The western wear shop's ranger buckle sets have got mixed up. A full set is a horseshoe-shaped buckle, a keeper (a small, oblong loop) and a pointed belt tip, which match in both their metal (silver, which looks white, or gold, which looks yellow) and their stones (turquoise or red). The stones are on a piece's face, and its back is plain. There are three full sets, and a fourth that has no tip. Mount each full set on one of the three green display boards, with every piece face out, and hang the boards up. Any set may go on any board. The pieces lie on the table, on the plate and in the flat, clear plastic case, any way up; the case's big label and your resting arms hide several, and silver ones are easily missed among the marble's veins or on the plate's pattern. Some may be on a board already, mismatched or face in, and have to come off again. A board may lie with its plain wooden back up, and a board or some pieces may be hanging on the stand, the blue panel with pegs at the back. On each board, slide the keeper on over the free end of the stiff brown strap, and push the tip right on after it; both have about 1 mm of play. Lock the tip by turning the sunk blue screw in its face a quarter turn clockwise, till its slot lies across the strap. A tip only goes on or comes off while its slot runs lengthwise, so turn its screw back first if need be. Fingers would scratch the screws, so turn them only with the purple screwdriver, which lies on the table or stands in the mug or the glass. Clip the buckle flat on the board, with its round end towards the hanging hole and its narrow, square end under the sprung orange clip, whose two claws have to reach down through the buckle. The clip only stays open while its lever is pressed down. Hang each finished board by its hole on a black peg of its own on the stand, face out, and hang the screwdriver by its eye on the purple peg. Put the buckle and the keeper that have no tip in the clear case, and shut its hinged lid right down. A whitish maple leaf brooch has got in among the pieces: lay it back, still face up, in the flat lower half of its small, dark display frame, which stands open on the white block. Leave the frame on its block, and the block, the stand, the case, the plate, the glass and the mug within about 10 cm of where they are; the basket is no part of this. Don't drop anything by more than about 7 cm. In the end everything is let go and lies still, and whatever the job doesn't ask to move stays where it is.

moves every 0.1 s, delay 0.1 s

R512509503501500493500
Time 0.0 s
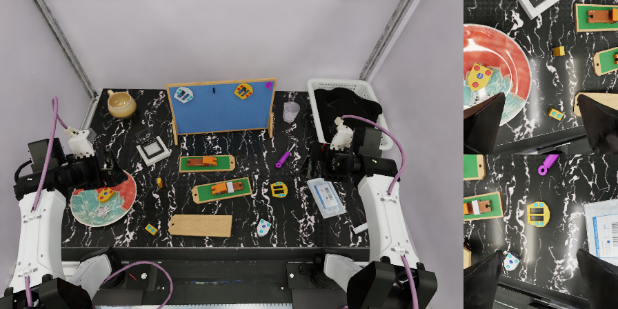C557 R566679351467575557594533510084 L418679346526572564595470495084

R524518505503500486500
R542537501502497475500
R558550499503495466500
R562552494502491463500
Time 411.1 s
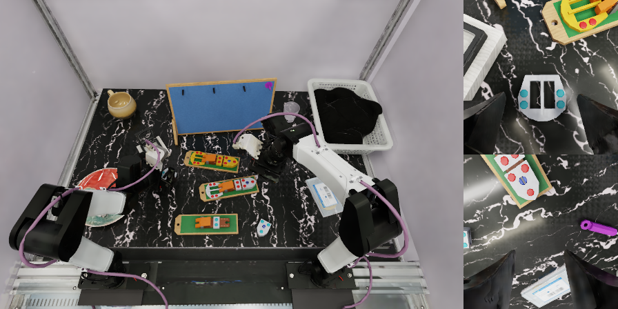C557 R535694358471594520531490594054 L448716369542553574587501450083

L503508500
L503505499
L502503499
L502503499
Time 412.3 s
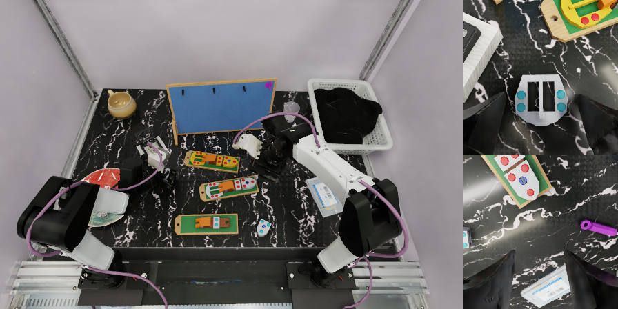C557 R535694358471594520531490594054 L448719369542552574586501450083

L501501499499500500467
L500501499499500500475
L499501500499500500489
L499501500499500500489
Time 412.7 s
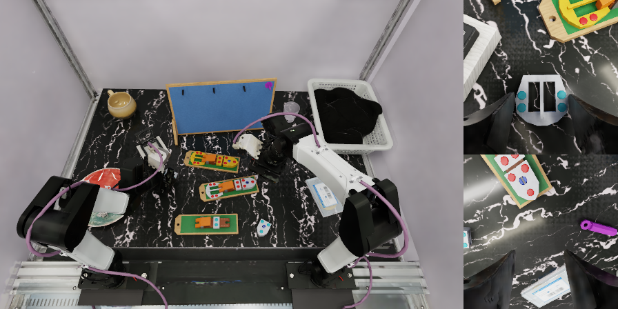C557 R535694358471594520531490594054 L449719369543552574586501449061

L499501500499500500489
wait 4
R483502504503497507460 L500499495496501500490
R465504509506493515460 L500498490493501501490
R438510504507487525467 L504492482490505501490
R418517496507482532493 L507485475489510501490
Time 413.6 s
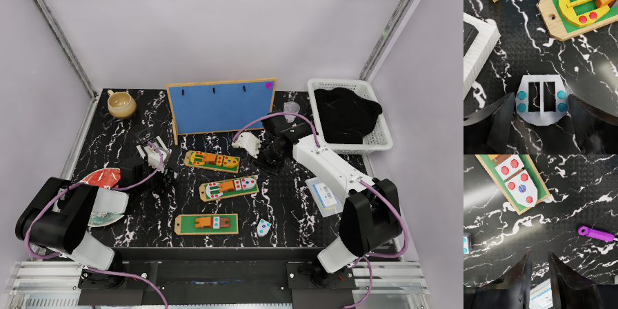C557 R531694359465591521530489595014 L449719368543554572586500449061

R406518479504476536500 L516483458489524502490
R403514470503474539500 L525482445490536503490
R409508459501472540500 L530483432493546502490
R415504448500470540500 L530485424495551501490
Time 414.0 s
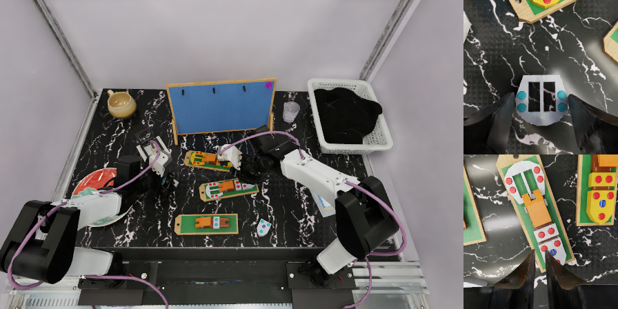C557 R508701352437577512511493599008 L452714357553562557576495435061

R429501435497469538500 L529487419499553497490
R440499427496468535500 L528486419502554493490
R461501435494475526500 L526487429507549490490
R477503446494481517500 L523490437509544488490
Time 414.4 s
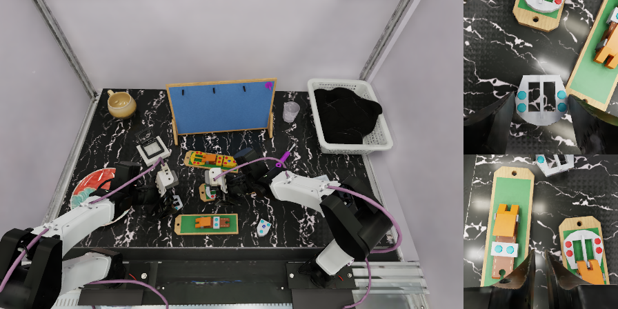C557 R489705333417554488484498599008 L459711337573563527539494408061

R488500467495489511500 L521498454510534489490
R494499481497494507500 L519506467510525491490
R496498488498496505500 L515512477505516494490
R498500490498497503500 L512513485502510495490
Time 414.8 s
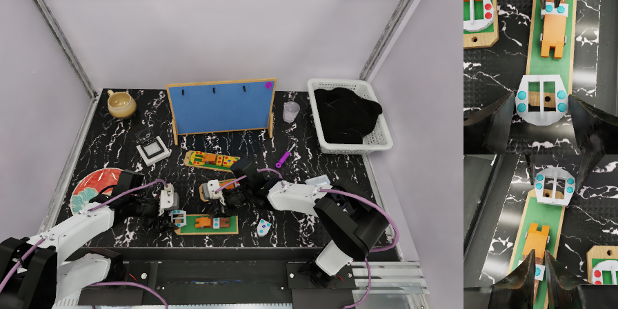C557 R485705325414545478475499597008 L464711324582557507509499400061

R499502489498497502500 L509507493501506496490
R500503489497497502500 L507502496502504496490
R500503491498498501500 L506497497503503496490
R499501494 L505497497502503496490
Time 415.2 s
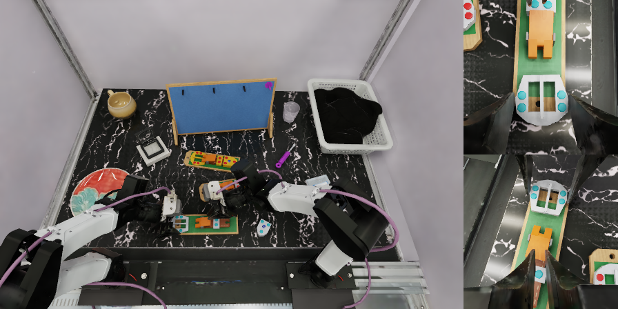C557 R485705323413544476473499596008 L466715322582557503505499400061

R499500497 L504497497501503496490
L504496497501503496490
L504497497501503496490
L503498497501502497490
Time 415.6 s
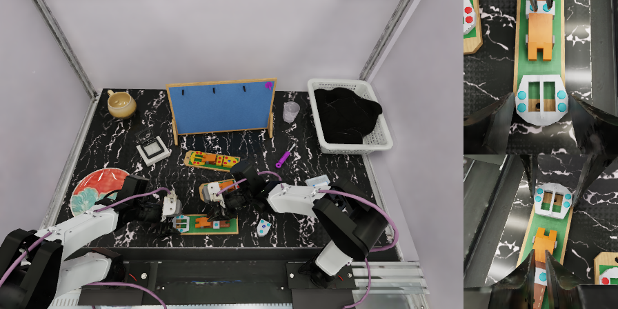C557 R484705322413543475472500596008 L466714322583555503504499400061

L502499498
hold
hold
hold
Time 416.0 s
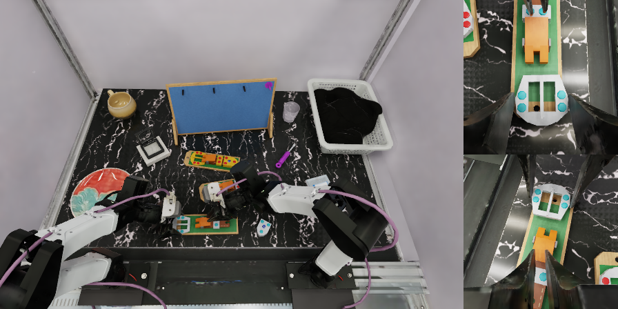C557 R484705322413543475472500596008 L467714321584553502503499400061

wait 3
R500502503501500501500 L501500502501500501490
R499504505502500503500 L502500504502500500490
R500512505 L503502506503500500490
R501519503501501501500 L504504508503500500490
R505523500499501498500 L504506506
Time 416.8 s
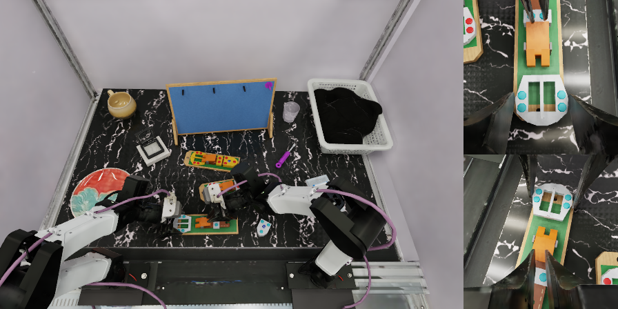C557 R485708322413542475472499596008 L468713322585552502501503400061

R507523500498502496500 L503509504501499502490
R510525499497503494500 L503508503
R514531498495504491500 L503508503499498502490
R515531497495504490500 L501508503498497503490
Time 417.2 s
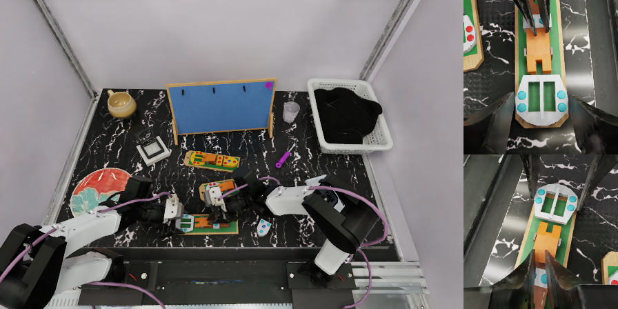C557 R485711321413541474471499596008 L470714322586551501498505400061

R516530496494504490500 L499508502497497503490
R516530497494504489500 L498507502498497503490
R516531496494504488500 L498507502498497503490
R516530496494505487500 L498507502498497503490
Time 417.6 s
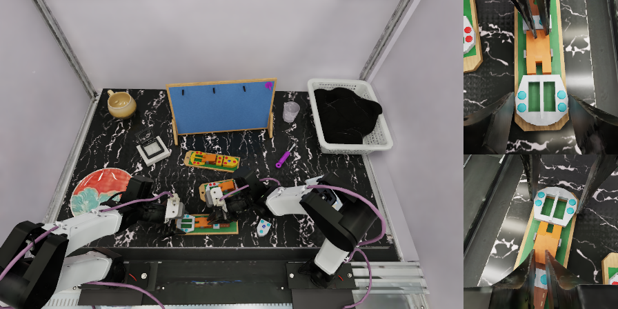C557 R485711321412539473470498595008 L470714322586551501499504400061

R516530496494505487500 L498506502498497503490
R517530497494505487500 L498506502498497503490
R517530497494505487500 L498506501499498503490
R516530497494505487500 L499504501
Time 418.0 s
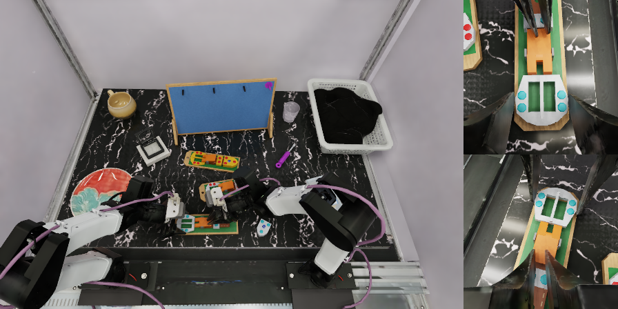C557 R485711321412539473470498595008 L470715322585552501500503400061

R516529496494505487500 L499502501
R516529496494505488500
R516528497494505488500
R516528497494505488500
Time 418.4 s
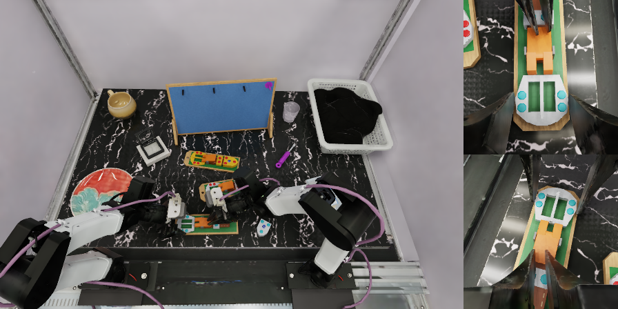C557 R485711321412539473470498595008 L470716322584553502501503400061

R516528496494505488500
R516527496494505488500
R516527497495505488500
R516528497494505487500 L500500501
R516528497494505487500 L501499501
R516527496494505488500 L502499502
R516527496494505488500 L503499502
R516527496494505488500 L504499503
R516528497494505487500 L506498503502500500490
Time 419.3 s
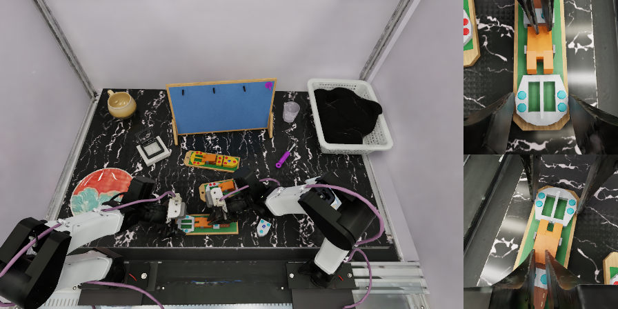C557 R485712321412539473470498595008 L470717322584554502501502400061

R516528497494505487500 L508497504
R516528497494505487500 L509497505
R516527497494505487500 L509497505
R516527496494505488500 L509498504
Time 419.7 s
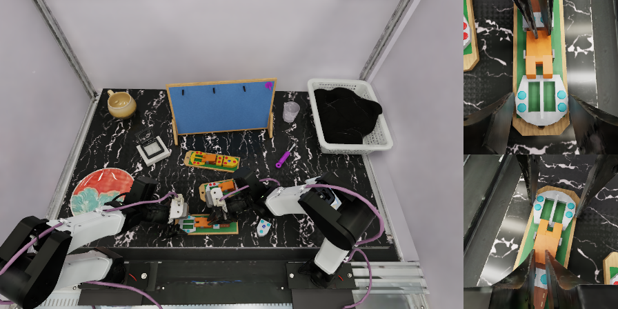C557 R485712321412539473470498595008 L472717322584554502500503400061

R516527496494505488500 L508498503500500499490
R516527496494505488500 L506498502
R516528497494505487500 L504498502
R516528497494505487500 L504497502
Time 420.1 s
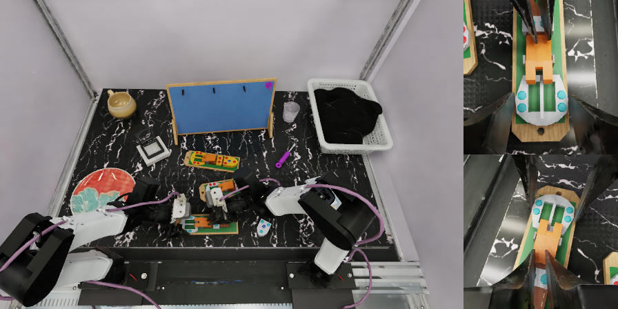C557 R485712321412539473470498595008 L473717322584554502501502400061

R516528497494505487500 L503497502
R516527496494505487500 L503498503
R516527496494505487500 L503498503
R516527496494505487500 L503498503
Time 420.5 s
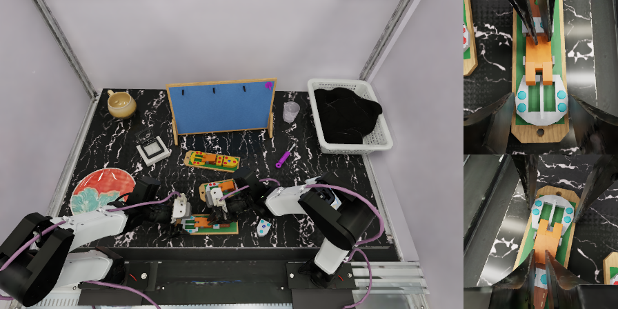C557 R485712321412539473470498595008 L474717322584554502501502400061

R516527497494505488500 L502498502
R516527497494505488500 L501498502
R516527497494505488500 L501498502
R516528496494505487500 L501499502
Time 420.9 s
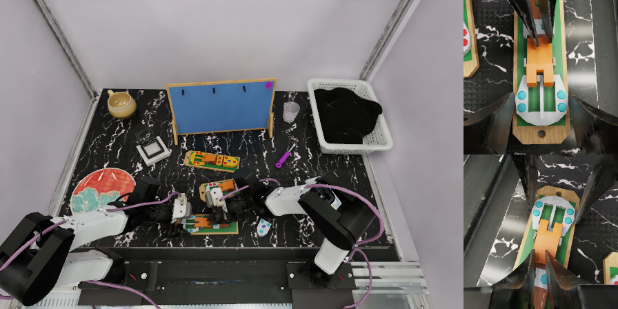C557 R485712321412539473470498595008 L474717323584554502501502400061

R516528496494505487500 L501499501
R516528497494505487500 L501499501
R516527497494505488500 L501498501
R516527497494505488500
R516527496494505487500
R516528497494505487500
R516527497494505487500
R516527497494505487500
R516527496494505488500
R514524496495504489500
R512522495495503489500
R510516496496503491500
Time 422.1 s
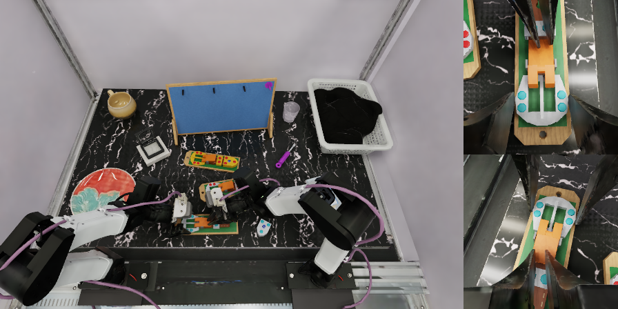C557 R485712321412539473470498595008 L474716323584554502501503400061

R507510498497502493500
R505505499498502494500
R502499499498502495500
R502493500498501495500
R502490500498501495500
R501487501499502496500
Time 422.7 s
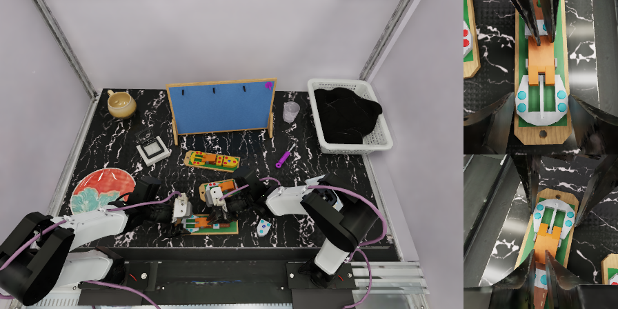C557 R484710321412539473470498595008 L474717323584554502501502400061

R500485502500502498500
R499486504
R497487506503502500500
R496489507503502500500
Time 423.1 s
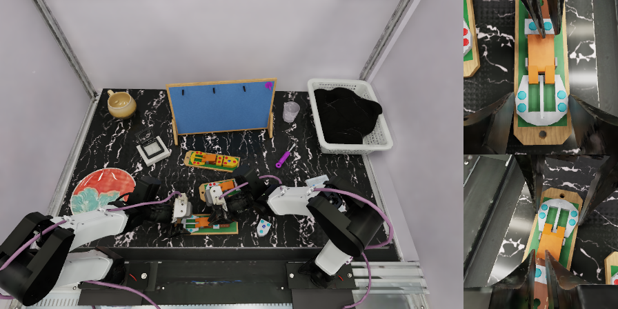C557 R485708320413541472470501595008 L474717323584554502501502400061

R496490508503502500500
R495490508503501500500
R495489508503501501500
R495490507503501501500
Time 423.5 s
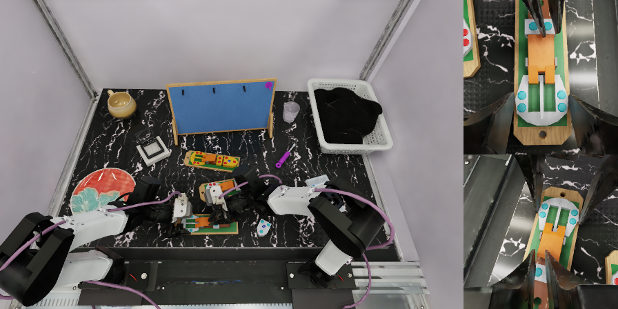C557 R485708320413542472471502596008 L474717323584554502501503400061

R498494504
R500498502
hold
hold
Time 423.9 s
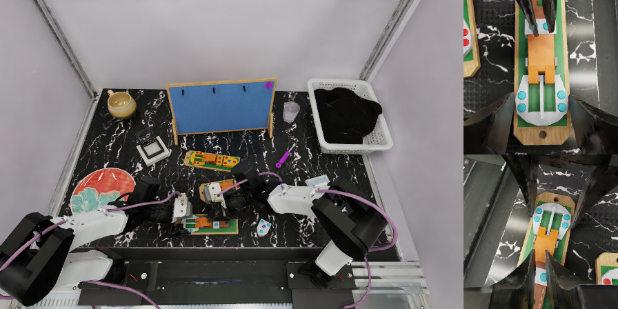C557 R485706321413542474471500596008 L474717323584554502501503400061

hold
hold
L500500500500500500517
L500500500500500500517
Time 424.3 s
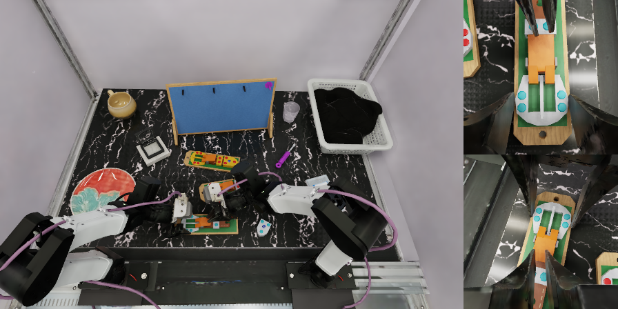C557 R485706321413542474472500596008 L474717323584554502501503400062

L500500500500500500515
hold
L499502500
L499502500
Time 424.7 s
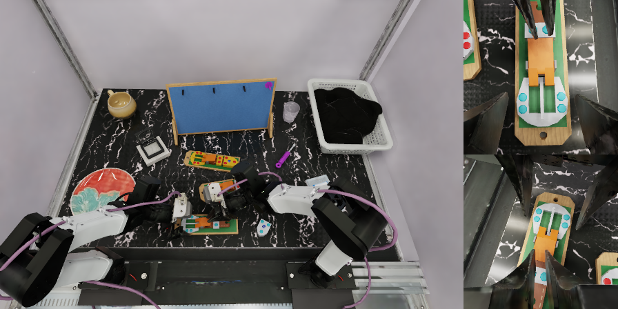C557 R485706321413542474471500596008 L474716323585553502500503400077

L499502500
L499502500
L499502500
L499502500
L499502500
L499502500
L499502500
L499502500
L499502500
L499502500
L499502500
L499502499
hold
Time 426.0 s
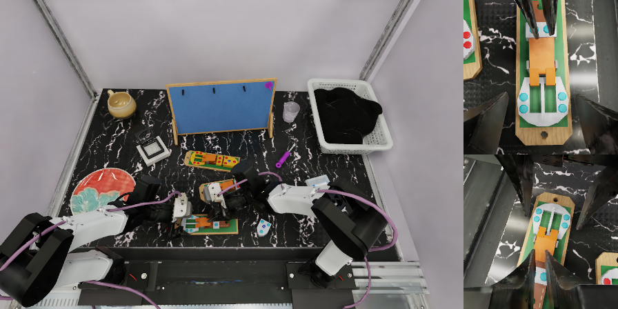C557 R485706321413542474471500596008 L474716323584554502501503400077

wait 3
L494498492495500502500
L488495485491501503500
L480483490492498505500
L475470497496495505500
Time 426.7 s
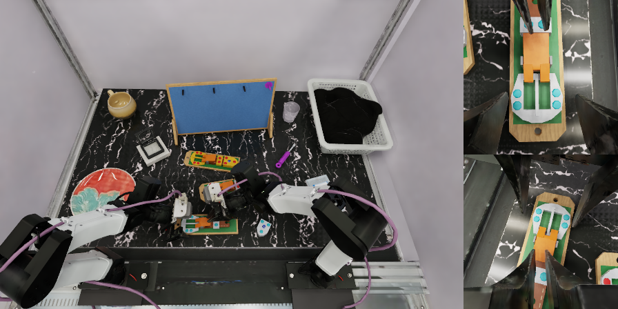C557 R485706321413542474471500596008 L473716321583556500501498400077

L462470514500482509500
L451478523501471514500
L438492526498459518500
L432499526495451518500
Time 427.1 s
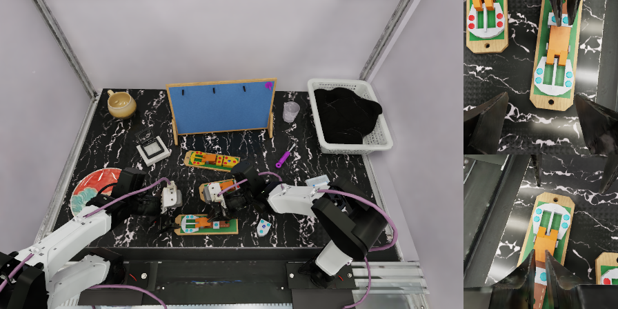C557 R485706321413542474471500596008 L463705328577561517519503402077

L429501522494446515488
L429499519495443512488
L428499513497442509491
L427500508498441507500
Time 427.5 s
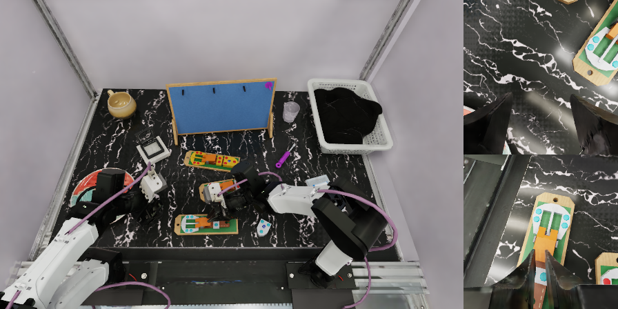C557 R485706322413542474471499596008 L444703335551570549564507423066

L427503502500441505500
L427508496501440504500
L428511489502441502500
L428511486504440501500
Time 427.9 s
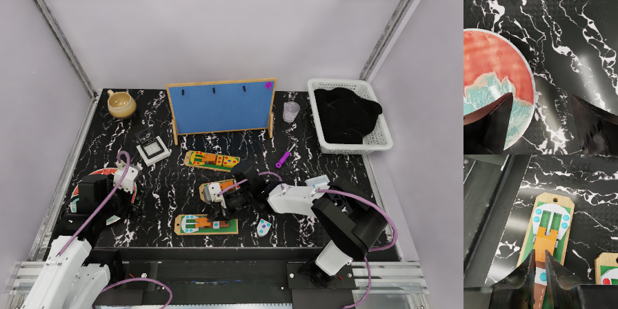C557 R485705322413542474471499596008 L424701337515569571594513468066

L431508483507442499500
L436508480509444499500
L452508482508456497500
L466507486508466497500
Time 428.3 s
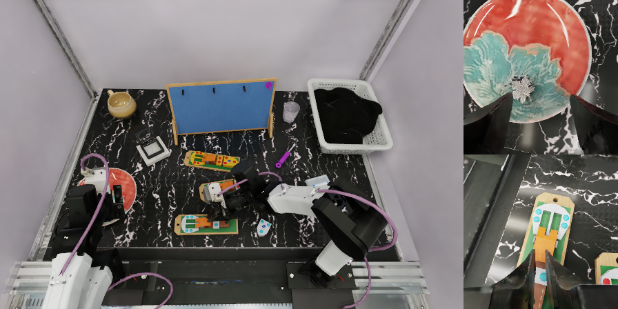C557 R485705322413542474471499596008 L406701333476563574597511521066

L479507491505479497500
L486507494502487499500
L490506495501492500500
L492506496500494501500
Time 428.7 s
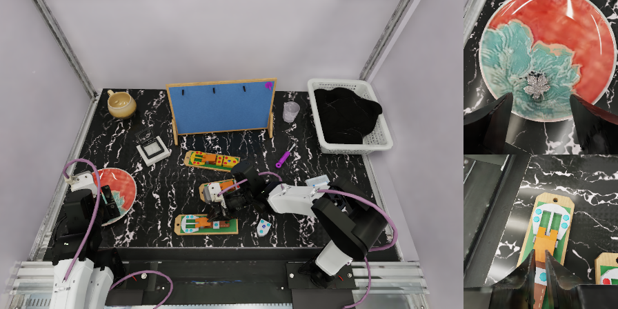C557 R485705322413542474471499596008 L401702331465560572591506540066

L493506497500495501500
L493506497499495501500
L494505497500496501500
L495501499
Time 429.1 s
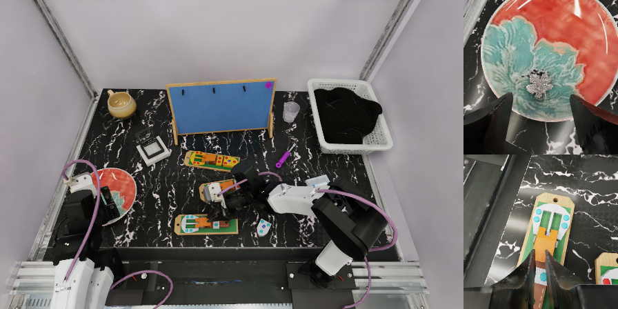C557 R485705322413542474471499596008 L400703330462561570590506543066

L497500500
L499498502
L500498503
L501498503
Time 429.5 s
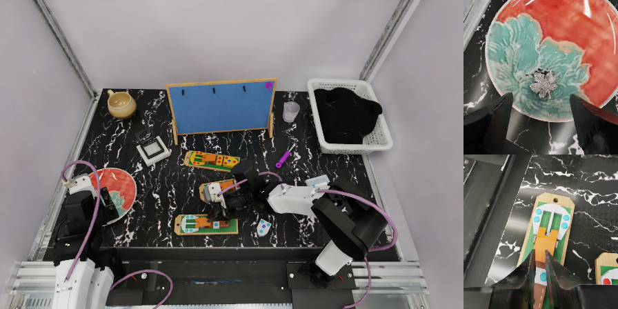C557 R485705322413542474471499596008 L399704329460561569589507545066

L501498502
hold
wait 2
L500502504501501501500
L499504508503501502500
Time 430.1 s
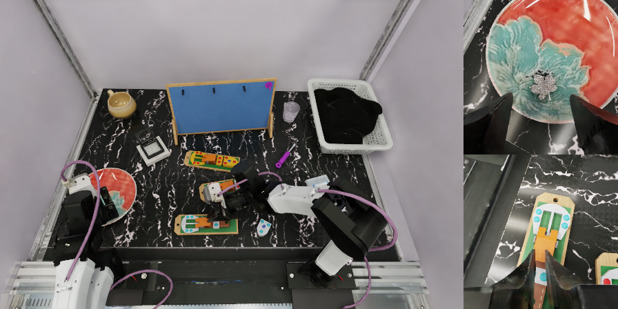C557 R485706321413542474471499596008 L399703330460560569589507545066

L498511510502501502500
L498517510501501503500
L497518510
L497517509
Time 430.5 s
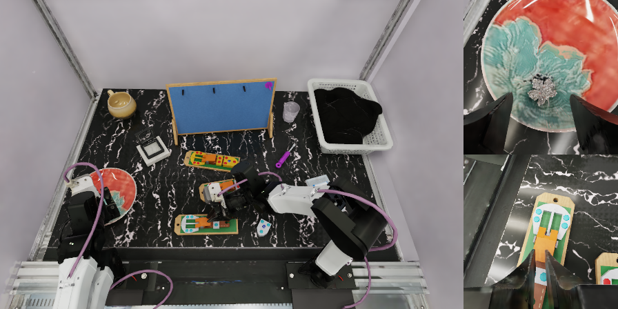C557 R485706321413542474471499596008 L399708332459559570589507546066

L496514509
L496513509501501502500
L497513505499501501500
L497512501498501501500
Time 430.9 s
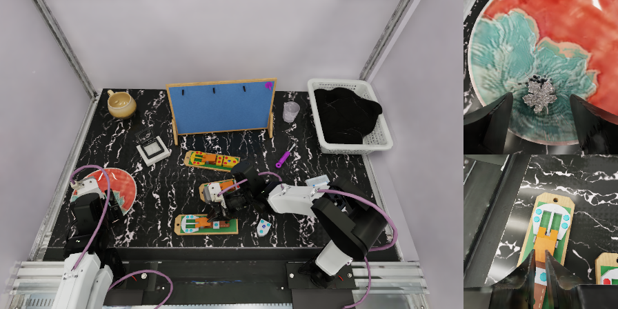C557 R485706321413542474471499596008 L398714333460560569589508545066

L497506500
L499502501
hold
hold
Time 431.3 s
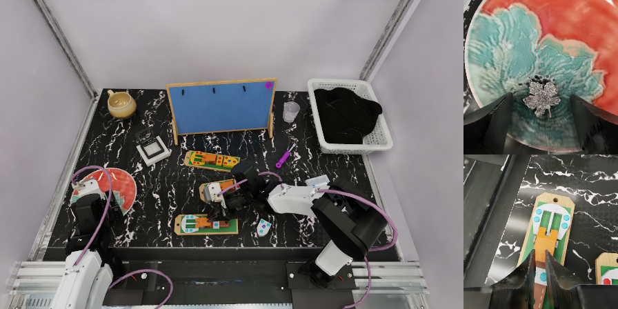C557 R485706321413542474471499596008 L398716333459560568588509546066

hold
hold
hold
hold
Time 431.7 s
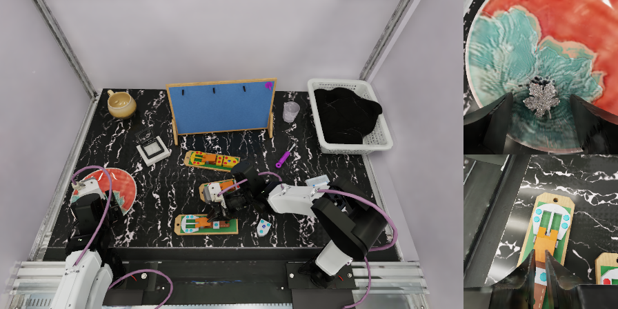C557 R485706321413542474471499596008 L398716333459559569589509545066

L501501500499501500466
L500501499499500500466
L500501499499500500476
L500500500500500500489
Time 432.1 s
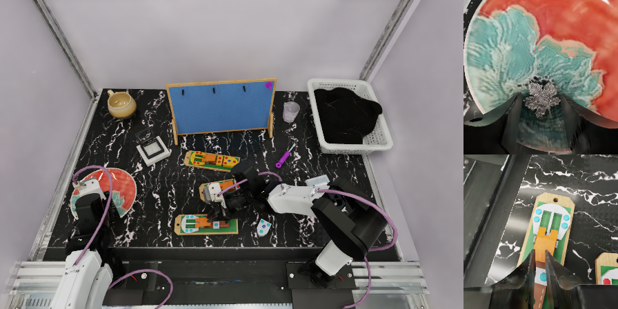C557 R485706321413542474471499596008 L398716333459560569589510544044

L500500500500500500489
L500500499500500499489
hold
hold
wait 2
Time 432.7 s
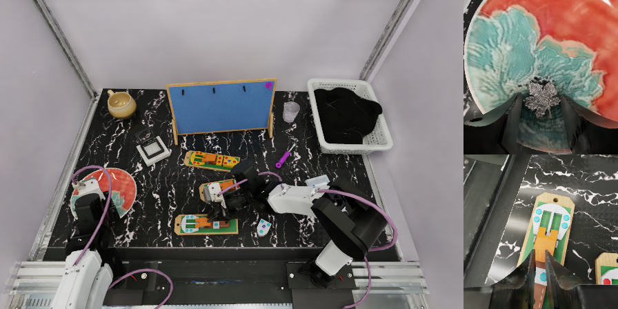C557 R485706321413542474471499596008 L398716333460560569589509544044

hold
hold
hold
hold
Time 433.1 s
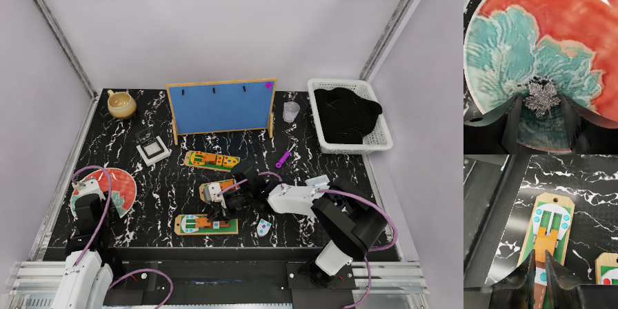C557 R485706321413542474471499596008 L398716333460560569589509544044

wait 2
L499496496497499500490
L499492492495499500490
L498477496495496500490
L496462503496493501490
L498448523499488501490
